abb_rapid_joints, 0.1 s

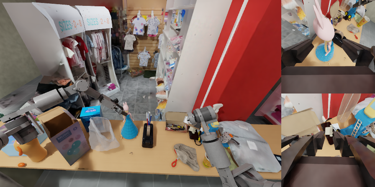R joints 123 -96 -88 -97 -32 102 40, 629 -376 151, 49 -41 -77, -58 -81 6, 23. L joints 29 66 -40 -66 -85 60 18, 704 114 214, 11 -68 -73, -88 -41 24, 73. Torso joints 59. Base. Camera 101 1 814, 81 0 -58, 0 -100 0
T_ROB_R: MoveAbsJ [122.8,-95.6,-88.0,-96.7,-32.0,102.2,40.1], vmax, fine, tool0;
T_ROB_R: g_MoveTo 22.6;
T_ROB_L: MoveAbsJ [29.0,66.2,-40.4,-66.4,-85.0,59.6,17.6], vmax, fine, tool0;
T_ROB_L: g_MoveTo 72.8;
Set_torso [59.0];
Set_base [0.0,0.0,0.0];

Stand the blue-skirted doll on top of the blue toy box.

T_ROB_R: g_MoveTo 23.8;
T_ROB_L: MoveAbsJ [29.1,67.3,-40.0,-65.2,-84.8,58.9,18.0], vmax, fine, tool0;
T_ROB_L: g_MoveTo 71.4;
